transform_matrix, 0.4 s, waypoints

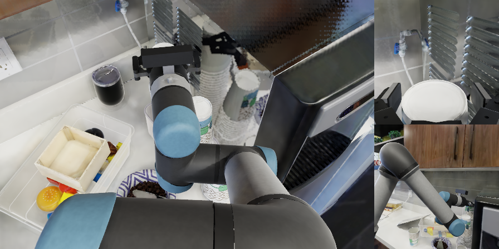R 652 -291 335, 86 -44 -26, -45 -89 0, 74. Camera 145 -5 895, 46 -32 -83, -57 -82 0
matrix: 0.234 -0.453 0.860 0.652 -0.117 -0.892 -0.437 -0.291 0.965 0.001 -0.262 0.335; gripper: 0.074

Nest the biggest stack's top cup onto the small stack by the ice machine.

matrix: 0.231 -0.453 0.861 0.657 -0.117 -0.892 -0.437 -0.292 0.966 0.000 -0.259 0.334
